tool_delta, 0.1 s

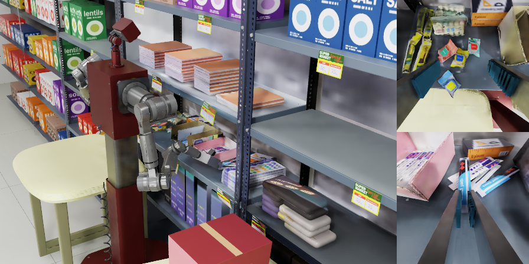R 96 1060 2157, 60 58 56, 68 0 -73, 9. L -268 949 2647, 46 83 32, 58 -2 -81, 74. Camera 1091, 0 38 92, 100 0 0

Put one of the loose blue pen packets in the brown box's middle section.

R506498488500500500494 L500500500500500500500
